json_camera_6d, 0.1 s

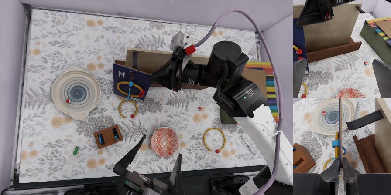R 17 -64 477, -96 -16 21, 24 -87 43, 4. L 35 126 385, 45 -88 17, 89 44 -11, 93. Camera 702, 19 -12 -97
{"right": {"position": [0.017, -0.064, 0.477], "rotation": [-0.114, -0.463, -0.879, 0.236, -0.872, 0.429], "gripper": 0.004}, "left": {"position": [0.035, 0.126, 0.385], "rotation": [-0.019, -0.201, -0.979, 0.893, 0.438, -0.107], "gripper": 0.093}}

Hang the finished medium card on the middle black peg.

{"right": {"position": [0.019, -0.070, 0.471], "rotation": [-0.092, -0.443, -0.892, 0.241, -0.879, 0.412], "gripper": 0.000}, "left": {"position": [0.035, 0.126, 0.385], "rotation": [-0.019, -0.201, -0.979, 0.893, 0.438, -0.107], "gripper": 0.093}}
